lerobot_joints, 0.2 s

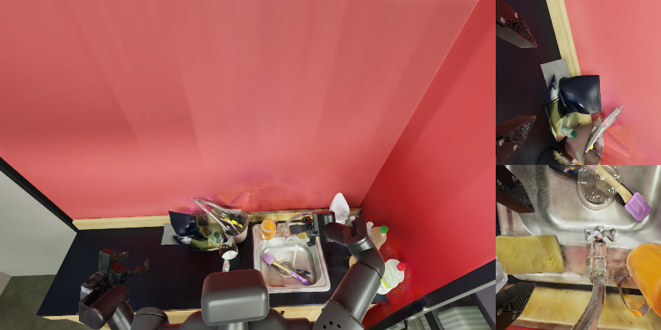R joints -93 -45 136 -75 -28 12 24, 540 -358 42, 30 3 -95, 95 8 31, 103. L joints 5 7 48 -130 -32 47 -91, 364 455 245, 75 -27 -60, -34 -94 -1, 103. Camera -65 -53 1286, 68 0 -73, -3 -100 -3
{"right_j1.pos": -92.9, "right_j2.pos": -45.2, "right_j3.pos": 136.5, "right_j4.pos": -74.9, "right_j5.pos": -28.5, "right_j6.pos": 11.7, "right_j7.pos": 24.2, "right_grip.pos": 100, "left_j1.pos": 4.7, "left_j2.pos": 7.3, "left_j3.pos": 48.1, "left_j4.pos": -129.9, "left_j5.pos": -31.8, "left_j6.pos": 47.2, "left_j7.pos": -90.6, "left_grip.pos": 100}

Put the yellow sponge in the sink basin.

{"right_j1.pos": -91.7, "right_j2.pos": -44.2, "right_j3.pos": 135.9, "right_j4.pos": -72.2, "right_j5.pos": -28.7, "right_j6.pos": 10.6, "right_j7.pos": 24.5, "right_grip.pos": 100, "left_j1.pos": 4.7, "left_j2.pos": 7.3, "left_j3.pos": 48.1, "left_j4.pos": -129.9, "left_j5.pos": -31.8, "left_j6.pos": 47.2, "left_j7.pos": -90.6, "left_grip.pos": 100}
